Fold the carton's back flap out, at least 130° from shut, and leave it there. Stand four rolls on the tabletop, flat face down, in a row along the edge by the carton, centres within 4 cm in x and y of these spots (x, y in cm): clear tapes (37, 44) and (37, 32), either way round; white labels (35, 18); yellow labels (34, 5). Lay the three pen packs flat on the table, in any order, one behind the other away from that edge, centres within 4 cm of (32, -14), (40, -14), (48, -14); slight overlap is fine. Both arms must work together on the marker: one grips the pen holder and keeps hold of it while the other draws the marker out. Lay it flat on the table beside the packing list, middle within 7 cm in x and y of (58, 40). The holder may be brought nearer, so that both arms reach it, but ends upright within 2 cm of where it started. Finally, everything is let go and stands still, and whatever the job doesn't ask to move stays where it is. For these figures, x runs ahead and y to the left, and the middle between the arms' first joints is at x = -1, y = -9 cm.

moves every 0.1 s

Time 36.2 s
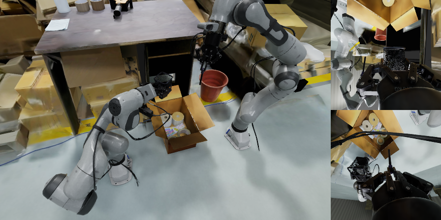C549 R546630430476589460588503453015e656635432 L491653429551537578416500555075e397694301

R499493500487510508490 L450454510500488500490e515498498
R497491500488511509490 L454451511499486500490e518487501
R496490501488511509490 L457449512499486501490
R493488501488510510490 L462444514499484501490
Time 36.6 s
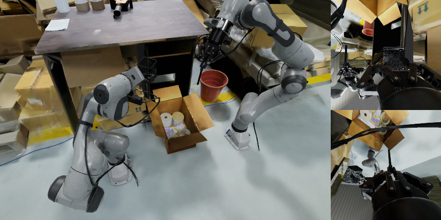C549 R544625431458577451579504439015e666638428 L472632434535537586407500538075e406689301

R492487501489510510490 L464442514499483500490
R491487501489511511490 L470440513499483500490
R491486500490511511490 L473438514499483500490
R490487501490511511490 L475439517499482500490
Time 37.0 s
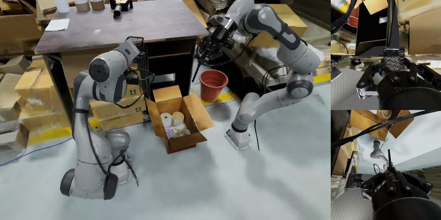C549 R540619432439560449567505426015e674642423 L459606440513537592401500513075e423675308

R489487501490511511490 L475439520499482500490
R486487500489511512490 L474448533499483500490
R484487500490511512490 L474457544499484500490
R478487499491510511490 L475476557500488500490
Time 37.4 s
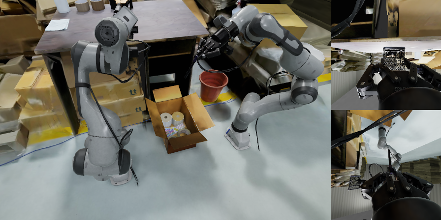C549 R534613432422541453553504415015e679646417 L448587456491538592401500490075e435658324

R475486499491510511490 L478488560500491500490
R471487499492509511490 L479499562500494500490
R471488499493509510490 L480500563501494500490
R469490498494507509490 L480502564501494500490
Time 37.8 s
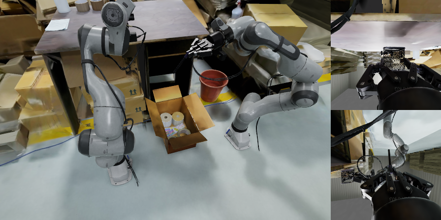C549 R522608432411524460541501409015e678646414 L439587483482538591402500481075e439647340

R467491498496506508490 L480503564500494500490
R466493498497505507490 L481502563500495500490
R467491498497505506490 L481503562501495500490
R470491498497504506490 L486514547501497500490
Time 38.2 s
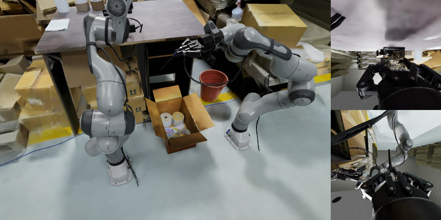C549 R509605431407513467534500406015e671643415 L432590510477538589403500475075e439640357

R473492498498503506490 L490523533
R479494498499503505490 L495520513
R482495499499502503490 L498514504
R490496500 L499505499
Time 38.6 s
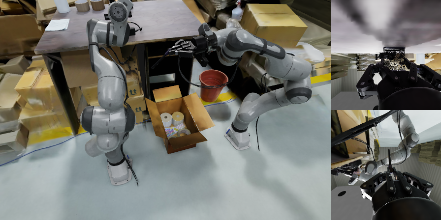C549 R501604430405508470530500405015e666640417 L430597516476538590403500474075e439639359

R496497501 L499502499
R501498500 L499500500
R501498499
hold
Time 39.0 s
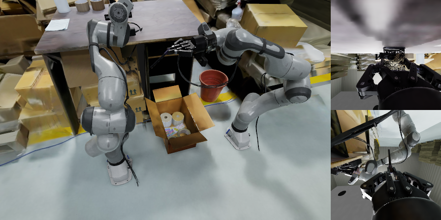C549 R501603430405507470530500405015e665640417 L430597516476538590403500474075e439640359

hold
hold
hold
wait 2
L500500500500499500514
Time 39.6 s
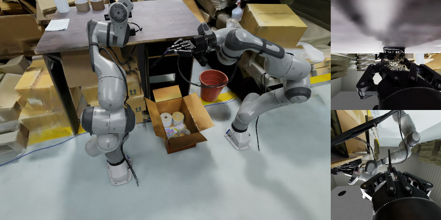C549 R500603430405507470530500405015e665640417 L430597516476538589403500474075e439640359

L500501500500499500513
L503499490500500500513
L505496479500500500507
L512494458500501500500
